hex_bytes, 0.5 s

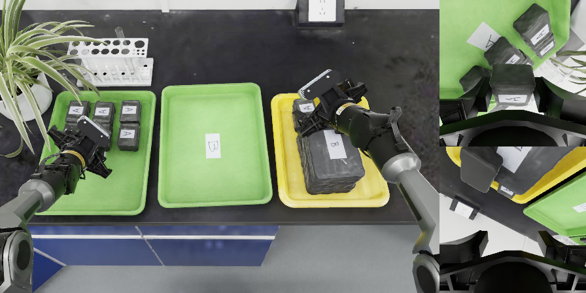R 210 683 479, -21 66 72, -81 30 -50, 80. L -326 798 445, -5 67 74, -71 -54 44, 53. Camera 896, -1 88 48, 100 1 0

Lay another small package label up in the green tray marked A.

97656A7D78AB99FBDF0E7A4B8E97A98C5A1D422DB9
